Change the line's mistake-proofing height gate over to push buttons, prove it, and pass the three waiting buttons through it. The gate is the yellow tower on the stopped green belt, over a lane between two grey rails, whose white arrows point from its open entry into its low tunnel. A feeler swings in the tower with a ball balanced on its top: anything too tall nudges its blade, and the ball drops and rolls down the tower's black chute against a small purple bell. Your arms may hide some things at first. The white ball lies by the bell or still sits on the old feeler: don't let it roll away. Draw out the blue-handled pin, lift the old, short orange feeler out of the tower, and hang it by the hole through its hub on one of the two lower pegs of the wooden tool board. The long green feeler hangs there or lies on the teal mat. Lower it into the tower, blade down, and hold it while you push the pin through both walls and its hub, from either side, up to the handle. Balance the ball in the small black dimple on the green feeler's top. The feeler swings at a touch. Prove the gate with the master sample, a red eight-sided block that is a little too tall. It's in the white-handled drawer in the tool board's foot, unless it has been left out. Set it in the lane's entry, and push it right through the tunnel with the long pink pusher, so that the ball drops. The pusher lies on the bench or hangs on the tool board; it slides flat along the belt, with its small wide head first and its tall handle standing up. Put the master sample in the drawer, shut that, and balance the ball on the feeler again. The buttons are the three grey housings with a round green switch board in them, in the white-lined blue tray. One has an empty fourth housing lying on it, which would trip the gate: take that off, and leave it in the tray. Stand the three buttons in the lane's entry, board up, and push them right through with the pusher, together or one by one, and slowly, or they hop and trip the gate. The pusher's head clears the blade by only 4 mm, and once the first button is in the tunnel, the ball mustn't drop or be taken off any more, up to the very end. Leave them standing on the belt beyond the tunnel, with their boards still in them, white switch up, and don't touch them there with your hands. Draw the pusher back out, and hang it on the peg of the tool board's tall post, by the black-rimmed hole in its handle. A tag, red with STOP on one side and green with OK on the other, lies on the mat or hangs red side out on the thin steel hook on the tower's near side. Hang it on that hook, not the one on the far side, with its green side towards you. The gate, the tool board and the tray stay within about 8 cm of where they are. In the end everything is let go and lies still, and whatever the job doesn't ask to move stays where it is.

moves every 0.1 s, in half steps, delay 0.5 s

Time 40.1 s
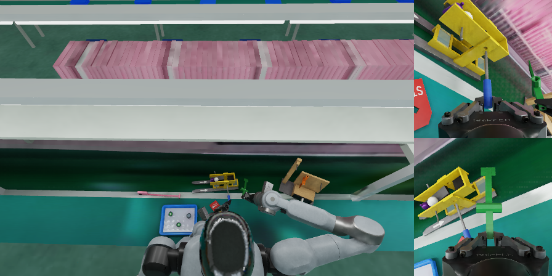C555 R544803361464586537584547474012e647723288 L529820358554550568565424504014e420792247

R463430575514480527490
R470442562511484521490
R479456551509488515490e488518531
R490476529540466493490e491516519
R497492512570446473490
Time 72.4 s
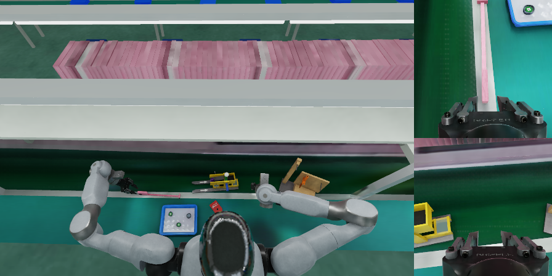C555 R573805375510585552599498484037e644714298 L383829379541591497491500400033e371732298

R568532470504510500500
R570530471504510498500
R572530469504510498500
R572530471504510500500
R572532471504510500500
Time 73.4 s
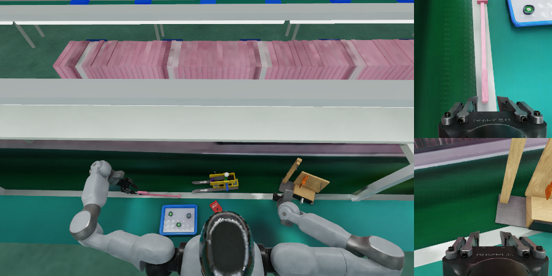C555 R608817364520578559595499469034e650716262 L383829379541591497491500400033e371732298

R568530472504510500500e497480482
R561522478504508498500
R551520479502506498500
R539516485502504498500
R531516484500504498500
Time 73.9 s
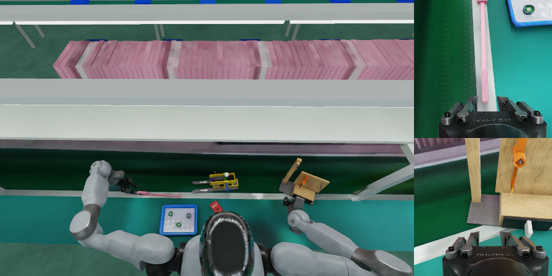C555 R625823358526575561592500461034e649714252 L383829379541591497491500400033e371732298

R525512486500504500500
R521510489
R519510489500502500500
R515510489
R513510489500502498500
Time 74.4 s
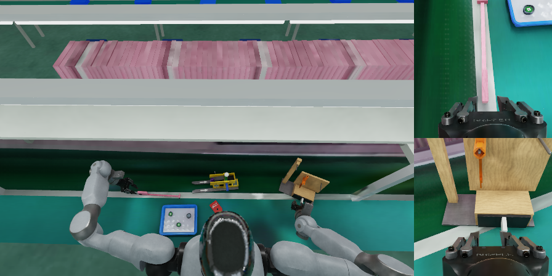C555 R635827355529573562590500457034e648712250 L383829379541591497491500400033e371732298

R513508491
R511508491500502500500
R510506493
R505506492
R502506494
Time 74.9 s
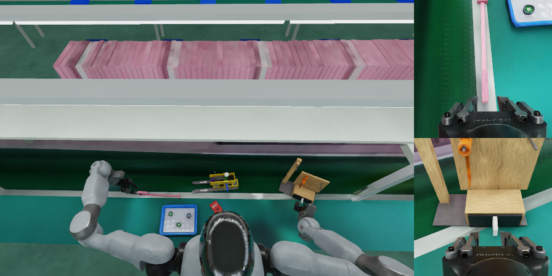C555 R639828354530572562590500456034e648711249 L383829379541591497491500400033e371732298

R502506494
R502506494
R500506494
R500504494
R500504494
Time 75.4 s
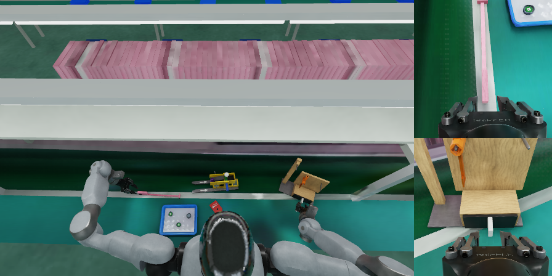C555 R640829353531572562589500455034e648712250 L383829379541591497491500400033e371732298

R500504494
R498504496
R498504496
R498504496
R500504496
R500504496
R498504496
R500504496
R500504496
R500502498
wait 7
R504512506
R509522515
R509524521
R509520517
R507516516
R505512510
R505510508
R504510506
R505508508
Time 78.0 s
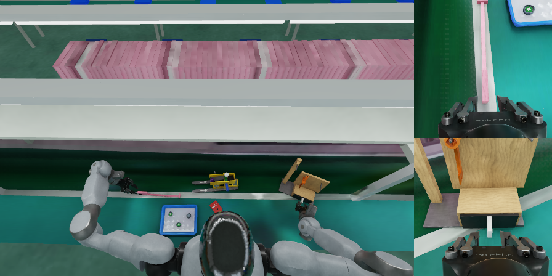C555 R642833356531572562589501455034e649713253 L383829379541591497491500400033e371732298

R503508510
R503510510
R503508508
R500504502500500500466
R500500500500500500466
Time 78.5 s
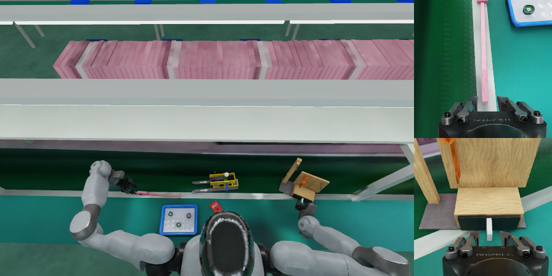C555 R643835359531572562589500455034e649714257 L383829379541591497491500400033e371732298

R498500500500500500476
R498500500500500500492
R498500500500500500492
R498500500500500500492
hold
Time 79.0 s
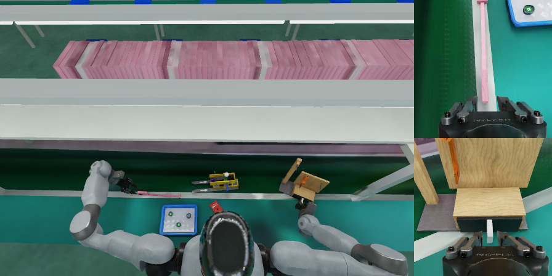C555 R644836360531572562589500455009e650715259 L383829379541591497491500400033e371732298

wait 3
R491500487
R484500471
R477500455
R475500454
R482500469
R484500473
R484498473
R484498473
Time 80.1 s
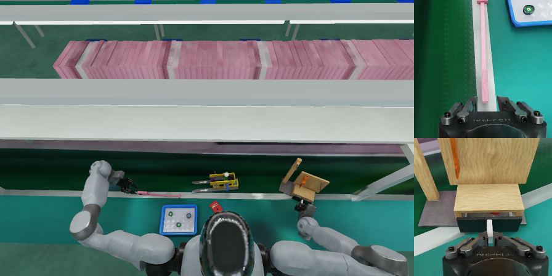C555 R641836354531572562589500455009e649714257 L383829379541591497491500400033e371732298

R489498479
R491498485
R491498487
R493498488
R493498488
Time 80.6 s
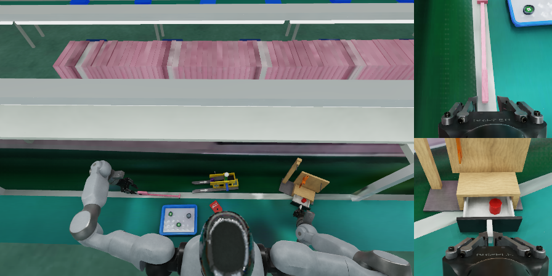C555 R638836347531572562589500455009e649712254 L383829379541591497491500400033e371732298

R493498490
R493498490
R496498494
R498498498500500500516
R498498500500500500516
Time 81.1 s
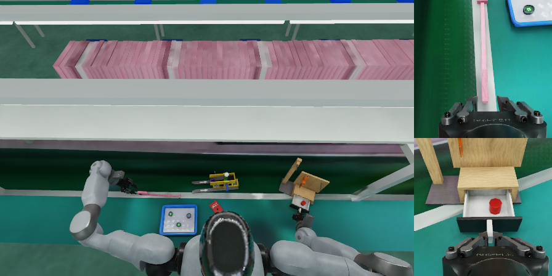C555 R636836344531572562589500455009e649711252 L383829379541591497491500400033e371732298

R500498500500500500514
R502498500500500500505
hold
hold
hold
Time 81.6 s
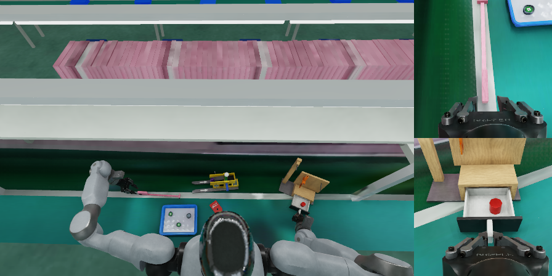C555 R635836342531572562589500455019e648711251 L383829379541591497491500400033e371732298

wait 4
R502478502502500498510
R502456502500500498510
R507448510498508502515
R513448521500514504511
R524466537498524504508
R533486544494532504500
R532496556492532505500
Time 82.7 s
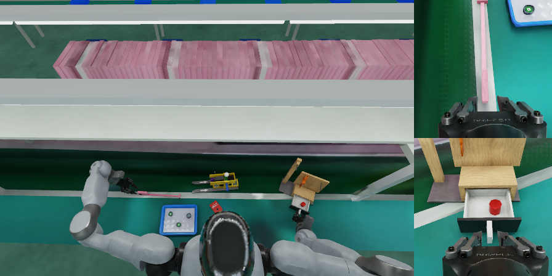C555 R635833342531573561589499455031e648711250 L383829379541591497491500400033e371732298

R536500556492532505500
R531512546496526504500
R526524536498520502500
R517520515496512500500
R508522507
